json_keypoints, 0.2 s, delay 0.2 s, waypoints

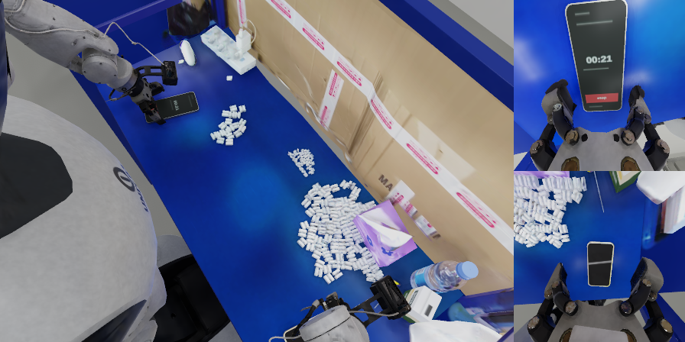R 341 -307 92, 37 -3 -93, -11 -99 -1, 120. L 267 463 13, 35 -12 -93, -32 -95 0, 99. Camera 171 -218 855, 24 36 -90, 83 -55 0
{"right": {"points": [296.8, -303.4, 204.0, 348.0, -237.9, 92.8, 333.2, -376.7, 91.8]}, "left": {"points": [225.3, 477.5, 124.9, 247.5, 406.9, 13.3, 286.0, 519.4, 13.2]}}

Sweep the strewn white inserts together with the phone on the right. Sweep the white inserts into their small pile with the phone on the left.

{"right": {"points": [297.3, -303.4, 204.2, 347.9, -237.9, 92.5, 333.1, -377.4, 92.2]}, "left": {"points": [223.9, 477.2, 154.1, 242.4, 397.0, 42.2, 288.1, 529.4, 42.5]}}
